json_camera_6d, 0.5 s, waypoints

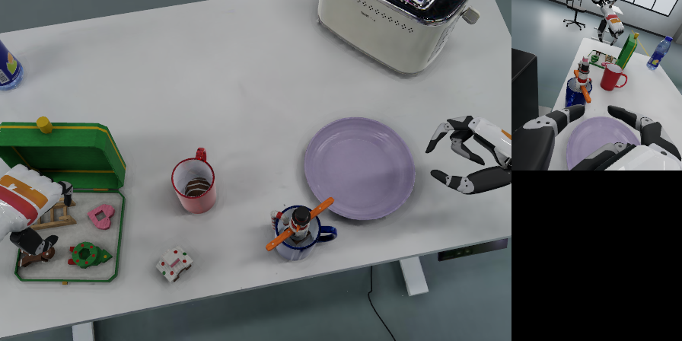R 251 -14 785, -95 25 16, -24 -97 10, 25, tips -8 108 204, -9 157 208, -16 119 145, -37 124 145, -55 128 144. L -312 76 861, 9 42 90, 34 -87 36, 53, tips -16 108 186, -13 187 188, 1 134 131, 21 141 129, 39 150 128. Camera 948, 0 -37 -93
{"right": {"position": [0.251, -0.014, 0.785], "rotation": [-0.182, -0.054, -0.982, -0.236, -0.967, 0.097], "gripper": 0.025, "thumb": [-0.008, 0.108, 0.204], "index": [-0.009, 0.157, 0.208], "middle": [-0.016, 0.119, 0.145], "ring": [-0.037, 0.124, 0.145], "little": [-0.055, 0.128, 0.144]}, "left": {"position": [-0.312, 0.076, 0.861], "rotation": [-0.935, -0.275, 0.224, 0.342, -0.867, 0.362], "gripper": 0.053, "thumb": [-0.016, 0.108, 0.186], "index": [-0.013, 0.187, 0.188], "middle": [0.001, 0.134, 0.131], "ring": [0.021, 0.141, 0.129], "little": [0.039, 0.150, 0.128]}}

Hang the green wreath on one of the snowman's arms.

{"right": {"position": [0.251, -0.014, 0.785], "rotation": [-0.181, -0.053, -0.982, -0.236, -0.967, 0.096], "gripper": 0.029, "thumb": [-0.008, 0.108, 0.204], "index": [-0.009, 0.156, 0.208], "middle": [-0.016, 0.119, 0.145], "ring": [-0.037, 0.124, 0.145], "little": [-0.055, 0.128, 0.144]}, "left": {"position": [-0.305, 0.128, 0.908], "rotation": [-0.860, 0.023, 0.510, 0.190, -0.912, 0.362], "gripper": 0.061, "thumb": [-0.016, 0.108, 0.186], "index": [-0.013, 0.188, 0.188], "middle": [0.001, 0.134, 0.131], "ring": [0.021, 0.141, 0.129], "little": [0.039, 0.150, 0.128]}}
